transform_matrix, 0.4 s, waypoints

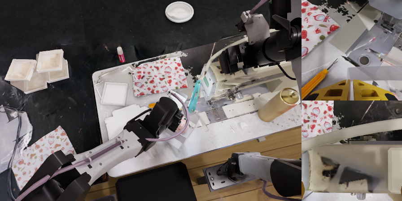R 278 -315 301, 47 0 -88, 1 -100 0, 94. L 261 -125 94, 49 -60 -63, -78 -63 -1, 1. Camera 5 -2 780, 41 -5 -91, -25 -97 -5
right matrix: 0.881 0.007 0.473 0.278 0.008 -1.000 0.000 -0.315 0.473 0.004 -0.881 0.301; gripper: 0.094
left matrix: 0.393 -0.779 0.488 0.261 -0.497 -0.626 -0.600 -0.125 0.773 -0.006 -0.634 0.094; gripper: 0.001

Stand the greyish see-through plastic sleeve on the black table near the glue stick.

right matrix: 0.881 0.006 0.473 0.278 0.007 -1.000 0.000 -0.315 0.473 0.004 -0.881 0.301
left matrix: 0.527 -0.762 0.378 0.276 -0.393 -0.612 -0.686 -0.096 0.754 0.213 -0.622 0.207; gripper: 0.000
